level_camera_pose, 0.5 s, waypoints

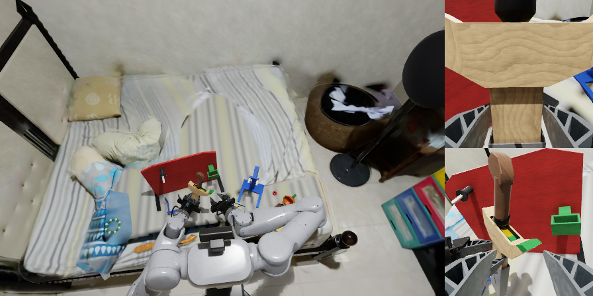R -69 1163 449, -56 41 72, 83 28 48, 45. L -187 1265 491, 30 43 85, 90 17 -41, 44. Camera 1524, -2 84 55, 100 2 0
R483791362444541572583528548045 L453816373530543585590517459044

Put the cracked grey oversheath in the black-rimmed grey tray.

R496813349444567549572510569046 L443822351525576560592500461000
